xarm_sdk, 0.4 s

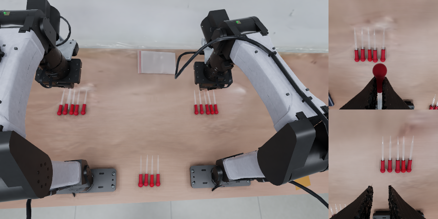R 266 -159 143, 0 0 -100, -2 -100 0, 22. L 266 242 156, 4 1 -100, -2 -100 -1, 9. Camera -5 29 717, 32 -9 -94, -4 -100 9
right.set_servo_cartesian([265.8, -159.0, 143.1, 179.9, 0.2, -1.1])
right.set_gripper_position(202)
left.set_servo_cartesian([265.5, 241.9, 155.6, -179.2, -2.2, -1.1])
left.set_gripper_position(77)

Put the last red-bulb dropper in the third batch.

right.set_servo_cartesian([254.8, -161.4, 161.9, 180.3, 0.8, 0.3])
right.set_gripper_position(206)
left.set_servo_cartesian([256.9, 245.7, 166.2, -179.8, -0.7, -0.2])
left.set_gripper_position(20)
